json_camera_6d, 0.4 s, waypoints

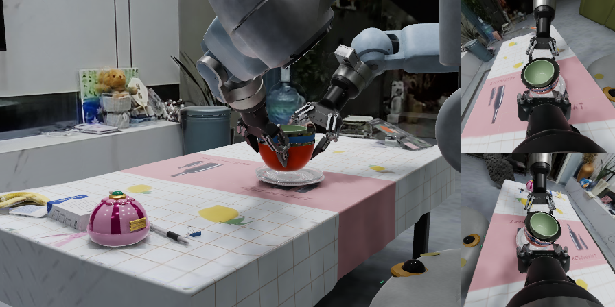R 149 -8 1195, -60 78 -16, -68 -40 62, 78. L 85 8 1132, 29 61 74, 71 38 -59, 76. Camera 281, 0 -98 -19
{"right": {"position": [0.149, -0.008, 1.195], "rotation": [-0.420, -0.477, -0.772, -0.680, -0.398, 0.616], "gripper": 0.078}, "left": {"position": [0.085, 0.008, 1.132], "rotation": [0.646, -0.692, 0.322, 0.707, 0.384, -0.594], "gripper": 0.076}}

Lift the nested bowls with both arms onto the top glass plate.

{"right": {"position": [0.145, 0.007, 1.179], "rotation": [-0.399, -0.498, -0.770, -0.687, -0.393, 0.611], "gripper": 0.066}, "left": {"position": [0.103, 0.014, 1.138], "rotation": [0.646, -0.709, 0.283, 0.694, 0.392, -0.603], "gripper": 0.064}}
